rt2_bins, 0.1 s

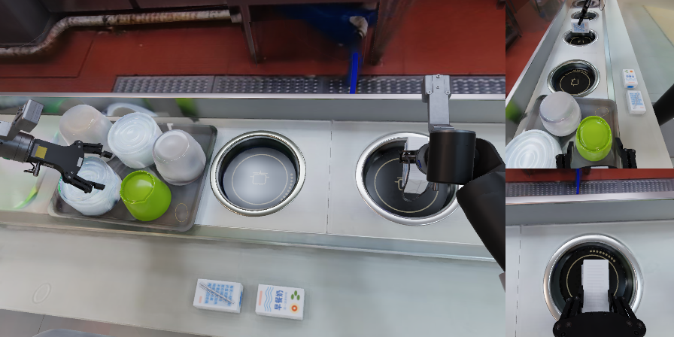R 531 -372 206, 46 -3 -89, -8 -100 0, 35. L 455 283 277, 5 -73 -68, -100 -6 -1, 70. Camera 103 -189 961, 46 19 -87, 10 -98 -16

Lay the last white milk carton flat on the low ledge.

0 128 128 128 128 128 128 161 128 128 128 128 128 128 0
